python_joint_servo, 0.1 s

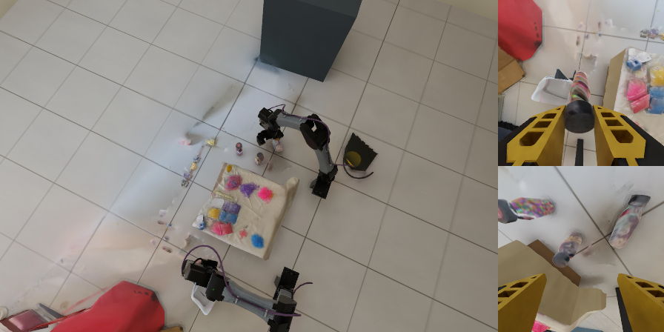R joints -20 125 84 -51 -14 22, 377 -399 -18, 4 24 -97, -65 -73 -21, 92. L joints 3 99 88 -56 -4 -4, 403 343 167, 38 10 -92, 15 -99 -4, 30. Camera 292 104 1285, 10 -24 -97, -92 -40 1
right.servo_j([-0.340, 2.183, 1.461, -0.888, -0.242, 0.379])
right.gripper.move(0.092)
left.servo_j([0.048, 1.733, 1.536, -0.983, -0.077, -0.071])
left.gripper.move(0.030)

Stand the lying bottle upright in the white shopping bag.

right.servo_j([-0.368, 2.218, 1.417, -0.815, -0.159, 0.410])
right.gripper.move(0.093)
left.servo_j([0.124, 1.768, 1.594, -1.074, -0.045, 0.001])
left.gripper.move(0.000)
